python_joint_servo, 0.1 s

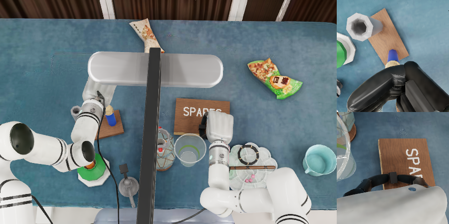R joints 56 -111 14 -73 -24 79 -35, 488 -127 35, 29 46 -84, 95 -20 23, 15, tips 2 103 114, -13 118 145, -18 70 92, -34 75 80, -51 77 69. L joints -90 -72 6 -97 -6 54 51, 511 171 158, 1 -2 -100, 97 -24 1, 40, tips -1 94 123, 16 130 147, 20 69 88, 37 74 78, 53 77 69. Camera 7 -18 1209, 42 0 -91, 0 -100 0
right.servo_j([0.974, -1.933, 0.236, -1.268, -0.418, 1.376, -0.612])
right.gripper.move(0.015)
right.move_thumb(0.002, 0.103, 0.114)
right.move_index(-0.013, 0.118, 0.145)
right.move_middle(-0.018, 0.070, 0.092)
right.move_ring(-0.034, 0.075, 0.080)
right.move_little(-0.051, 0.077, 0.069)
left.servo_j([-1.571, -1.254, 0.105, -1.690, -0.099, 0.935, 0.894])
left.gripper.move(0.040)
left.move_thumb(-0.001, 0.094, 0.123)
left.move_index(0.016, 0.130, 0.147)
left.move_middle(0.020, 0.069, 0.088)
left.move_ring(0.037, 0.074, 0.078)
left.move_little(0.053, 0.077, 0.069)

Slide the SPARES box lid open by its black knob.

right.servo_j([0.993, -1.934, 0.254, -1.210, -0.408, 1.323, -0.605])
right.gripper.move(0.007)
left.gripper.move(0.047)
left.move_thumb(-0.001, 0.095, 0.122)
left.move_index(0.017, 0.129, 0.147)
